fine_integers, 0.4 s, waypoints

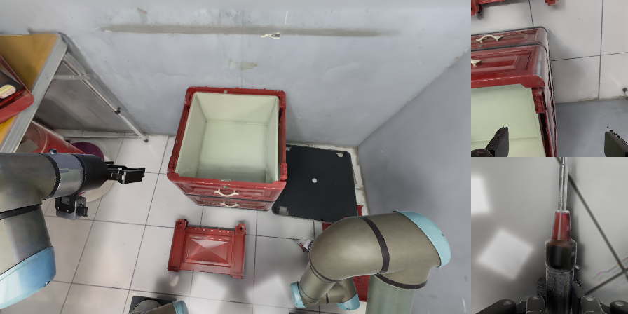R 290 -383 19, 0 0 -100, 84 -54 0, 25. L 460 280 646, 42 -5 -91, 13 99 0, 88. Camera 296 -44 1135, 41 7 -91, 9 -100 -4
29044,-38280,1877,27529,15065,21,2470,46006,28038,64554,1831,26979,-363,8757

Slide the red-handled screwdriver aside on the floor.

28804,-38703,1924,27531,15061,21,4408,46004,28034,64538,1827,26987,-364,8760
